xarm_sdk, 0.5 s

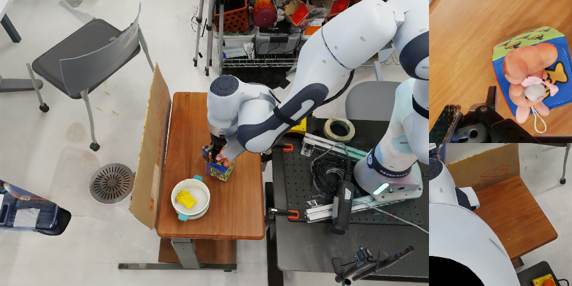R 533 9 108, 1 0 -100, 67 74 1, 75. Camera 501 565 1081, 5 -52 -85, -100 -9 -1
arm.set_servo_cartesian([533.2, 9.3, 108.3, 179.6, 0.8, 137.9])
arm.set_gripper_position(728)

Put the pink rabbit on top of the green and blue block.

arm.set_servo_cartesian([510.9, 9.9, 208.8, 180.1, 0.2, 137.9])
arm.set_gripper_position(850)
